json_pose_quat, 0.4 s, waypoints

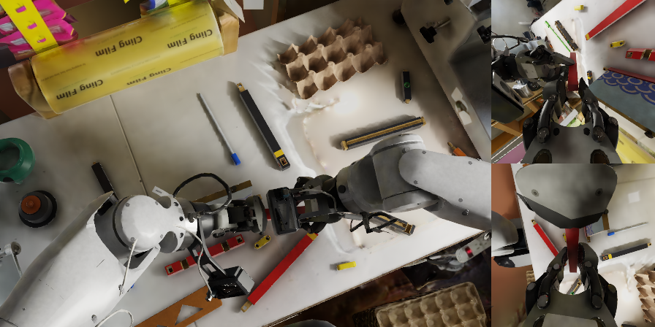R 360 -135 149, 19 64 -75, 98 -19 8, 19. L 366 -83 188, -9 -75 -66, 19 64 -75, 18. Camera 200 2 1063, 28 -12 -95, -39 -92 0
{"right": {"position": [0.360, -0.135, 0.149], "rotation": [0.196, -0.713, -0.604, -0.298], "gripper": 0.019}, "left": {"position": [0.366, -0.083, 0.188], "rotation": [0.003, -0.108, -0.905, 0.412], "gripper": 0.018}}

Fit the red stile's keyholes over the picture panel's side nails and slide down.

{"right": {"rotation": [0.190, -0.712, -0.606, -0.300], "gripper": 0.004}, "left": {"position": [0.365, -0.083, 0.188], "rotation": [0.002, -0.104, -0.908, 0.406], "gripper": 0.032}}
